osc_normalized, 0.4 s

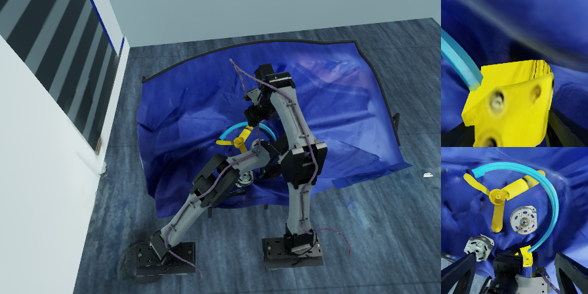R 435 -137 227, 19 8 -98, 46 -89 2, 75. L 320 -208 21, 17 -28 -95, -85 -52 0, 47. Camera -129 33 992, 51 -2 -86, -5 -100 -1

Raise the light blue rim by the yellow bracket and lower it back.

[0.000, 0.000, 0.000, 0.000, 0.000, 0.000, -0.65, -0.009, 0.019, 0.230, 0.005, 0.001, 0.011, 0.06]
